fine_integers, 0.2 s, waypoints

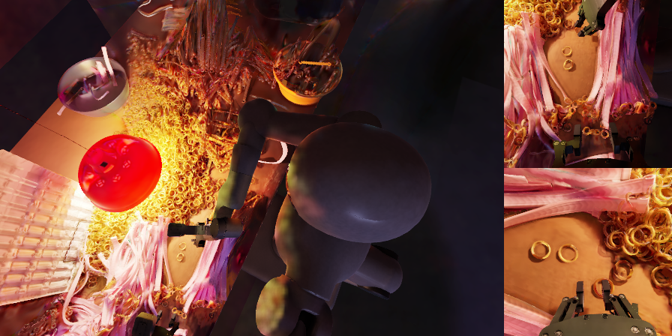R 353 181 39, 49 26 -83, 48 -88 1, 23. L 277 417 183, 14 -56 -82, -97 -25 0, 35. Camera 123 155 1014, 15 -31 -94, -90 -44 0
35285,18078,3946,-27863,-7218,-8546,2251,27732,41698,18345,21269,-16425,6702,3517

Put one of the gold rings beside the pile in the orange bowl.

35202,18084,2636,-27863,-7217,-8544,2198,27702,41722,18349,21212,-16514,6737,3612
